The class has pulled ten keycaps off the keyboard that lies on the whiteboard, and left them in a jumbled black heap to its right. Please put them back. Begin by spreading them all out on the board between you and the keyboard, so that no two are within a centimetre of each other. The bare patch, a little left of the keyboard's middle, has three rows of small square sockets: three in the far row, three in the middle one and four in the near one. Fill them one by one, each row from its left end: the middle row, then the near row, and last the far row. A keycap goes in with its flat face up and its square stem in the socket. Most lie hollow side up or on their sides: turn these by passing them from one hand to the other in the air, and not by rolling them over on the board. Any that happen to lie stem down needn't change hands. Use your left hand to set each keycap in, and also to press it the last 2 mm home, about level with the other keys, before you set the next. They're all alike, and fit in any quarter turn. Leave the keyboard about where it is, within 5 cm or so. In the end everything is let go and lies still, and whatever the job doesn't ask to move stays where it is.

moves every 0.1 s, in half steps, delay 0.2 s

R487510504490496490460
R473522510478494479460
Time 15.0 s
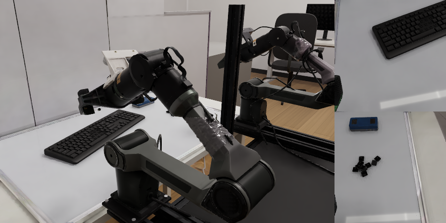C521 R558558531439553559570501572100 L456561411445556562574500567100

R462528513471492469460
R458526518470492468460
R454522519473492471471
R451522519473492471488
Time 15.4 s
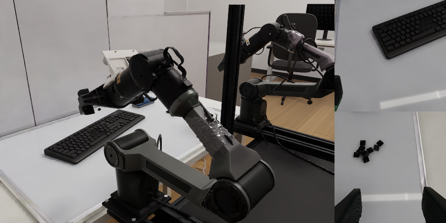C521 R555564532445567549567501574046 L456561411445556562574500567100

R448524525475494468500
R442528525474494469500
R434534525474494469500
R428538528474496469500
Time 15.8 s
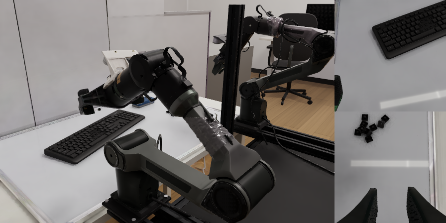C521 R548570534459584534565501576026 L456561411445556562574500567100

R445524522483498480500
R447526523486498483500
R440534525486498483500
R433534526486500483500
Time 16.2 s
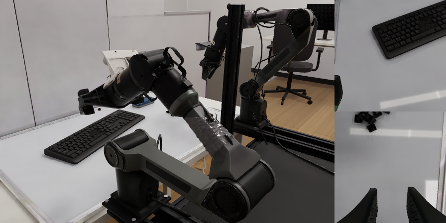C521 R539576538474594521563500578026 L456561411445556562574500567100

R428540528487500485500
R425542528488502486500
R425542528490502487500
R425542528490502490500
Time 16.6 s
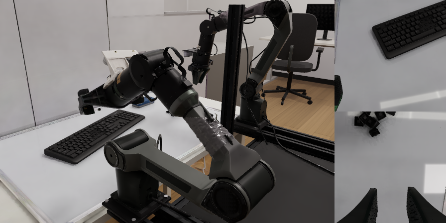C521 R530584542485598512562500578026 L456561411445556562574500567100

R425544528493502493500
R425544528494502494500
R425546528496502496500
R427546527496504496500
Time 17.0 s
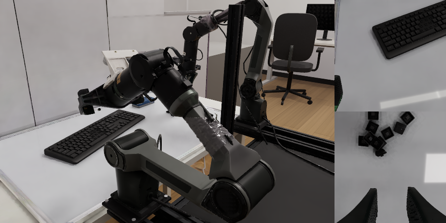C521 R519591546492599506563500578026 L456561411445556562574500567100

R433542526
R448530519
R461530515497502500500
R469530512
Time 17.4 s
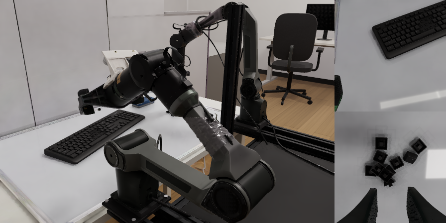C521 R509599550496600504564500577026 L456561411445556562574500567100

R473530510
R476526507
R479522507500502500500
R479518507
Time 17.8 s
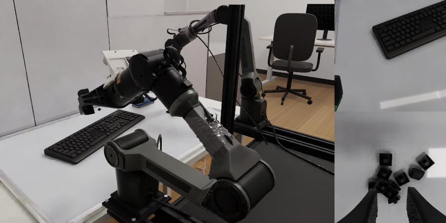C521 R505604551496600503564500577026 L456561411445556562574500567100

R482516507
R482516507
R483516506499502501500
R483514506
